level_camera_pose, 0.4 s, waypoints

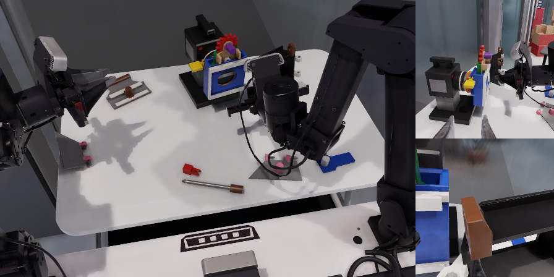R 110 599 672, -17 24 95, 97 -14 21, 3. L -184 477 551, 82 1 58, 58 0 -82, 24. Camera 698, 0 76 65, 100 0 0
R528650418483524595597486521003 L454619388582501558558500418024

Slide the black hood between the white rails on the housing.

R525649418491524597600501509000 L454619388582501558558500418023
